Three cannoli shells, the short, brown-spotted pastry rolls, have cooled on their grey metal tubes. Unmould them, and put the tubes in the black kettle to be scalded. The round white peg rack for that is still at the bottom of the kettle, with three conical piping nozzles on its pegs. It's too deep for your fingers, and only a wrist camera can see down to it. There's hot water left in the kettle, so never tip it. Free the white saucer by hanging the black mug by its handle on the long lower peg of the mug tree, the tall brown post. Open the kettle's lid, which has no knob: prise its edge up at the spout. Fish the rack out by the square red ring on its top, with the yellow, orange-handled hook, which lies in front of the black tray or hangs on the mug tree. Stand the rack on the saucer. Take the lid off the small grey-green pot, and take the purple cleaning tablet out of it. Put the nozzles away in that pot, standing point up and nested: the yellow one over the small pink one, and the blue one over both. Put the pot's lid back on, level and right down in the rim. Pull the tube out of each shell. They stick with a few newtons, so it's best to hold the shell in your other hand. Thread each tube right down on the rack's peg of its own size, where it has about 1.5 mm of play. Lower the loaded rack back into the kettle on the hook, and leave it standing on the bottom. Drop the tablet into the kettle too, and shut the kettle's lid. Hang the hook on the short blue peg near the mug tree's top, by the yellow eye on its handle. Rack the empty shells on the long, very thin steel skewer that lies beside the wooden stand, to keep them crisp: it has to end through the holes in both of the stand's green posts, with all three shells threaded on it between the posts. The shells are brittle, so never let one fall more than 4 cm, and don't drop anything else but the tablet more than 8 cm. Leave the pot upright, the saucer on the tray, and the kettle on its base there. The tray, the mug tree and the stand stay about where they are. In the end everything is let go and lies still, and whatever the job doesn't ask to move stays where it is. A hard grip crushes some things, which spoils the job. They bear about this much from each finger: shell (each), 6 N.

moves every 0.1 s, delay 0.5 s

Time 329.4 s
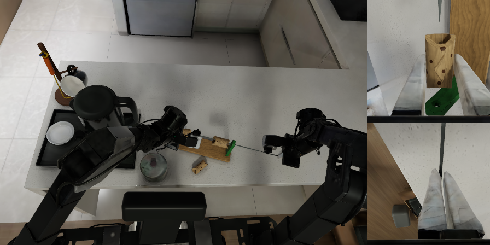C560 R599687328502599514523486596003 L512689351547574548481561423030

L505499498500501499500
L510498495500502498500
L513499494
L515500494
L520500493
L524500492
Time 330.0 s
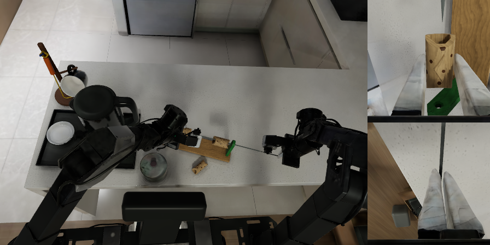C560 R599687328502599514523486596003 L513689351547574548481562423030

L526500492
L524500493
L520500494
L516499495
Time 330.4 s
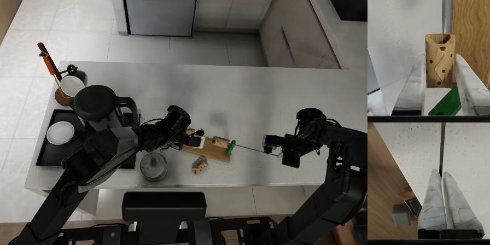C560 R599687328502599514523486596003 L517688350549573547481562424030

L513499496
L509499497
L507501497
L507502497
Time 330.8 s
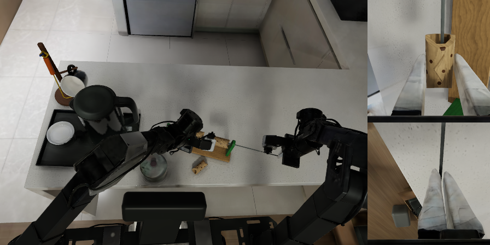C560 R599687328502599514523486596003 L526688348549573547481562424030

L509503496
L509504496
L507503497
L503501498
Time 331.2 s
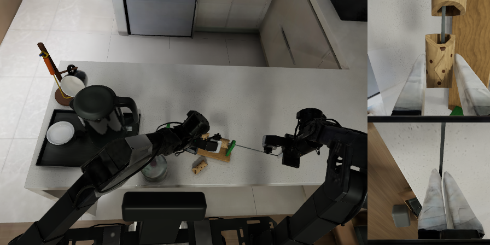C560 R599687328502599514523486596003 L529688347549573547481562424030

hold
hold
hold
L501499499500499500518
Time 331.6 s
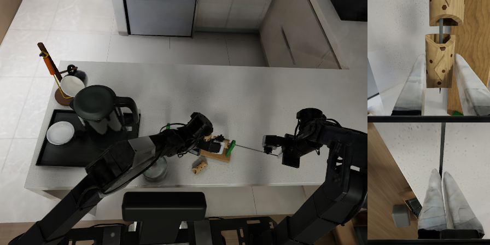C560 R599687328502599514523486596003 L532689346549573547481562424030

L501498499500500500518
L501497499501500500511
L500498499
hold
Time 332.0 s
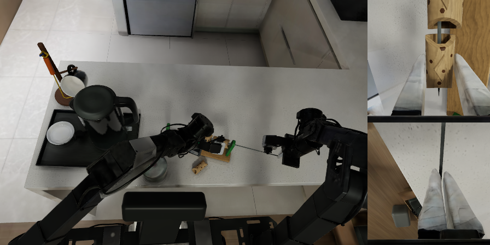C560 R599687328502599514523486596003 L532689346549573547481562424030

L500498499
L494491495
L489484491
L487480488499499499500
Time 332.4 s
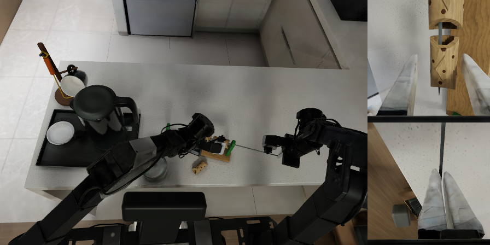C560 R599687328502599514523486596003 L532689346549573548481562424046

L488481487498498498500
L490492485495494497500
L493501484493491496500
L496508484491488495500
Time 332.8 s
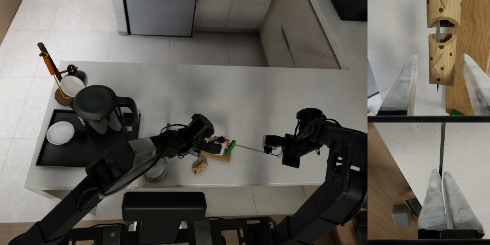C560 R599687328502599514523486596003 L530687344548574547481562424046

L497512484490487494500
L497513484489487494500
L497513484489486494500
L498511485490486493500
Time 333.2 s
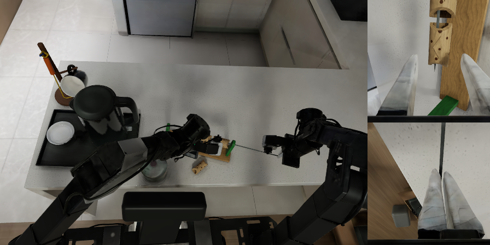C560 R599687328502599514523486596003 L527682339549573548491558419046

L498511484490486493500
L497513484489486494500
L497512484489487494500
L498512485490487494500
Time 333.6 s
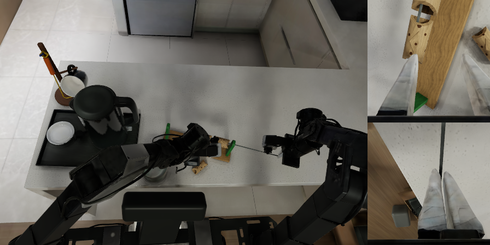C560 R599687328502599514523486596003 L526687333546576546514545412046

L498512485490486494500
L498512485490487494500
L498511486491489495500
L498510489493492496500
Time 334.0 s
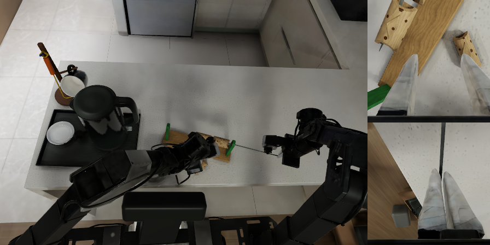C560 R599687328502599514523486596003 L526691328545578544536529411046

L499508492495494497500
L498507493495495498500
L499506493495495498500
L499507493495495498500
